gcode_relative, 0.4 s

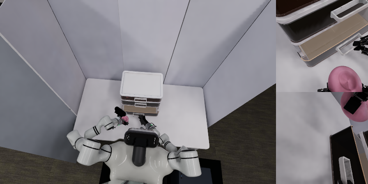R 376 13 61, 66 53 -53, 61 1 79, 12. L 307 142 137, 37 -21 -90, -49 -87 0, 55. Camera -93 18 1453, 46 2 -89, 10 -99 2

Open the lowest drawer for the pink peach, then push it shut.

T1 G91 G1 X-23.0 Y-0.9 Z0.0 A0.0 B0.0 C0.0 S0.0
T2 G91 G1 X15.0 Y-15.7 Z-1.2 A-0.4 B-0.7 C2.9 S53.1
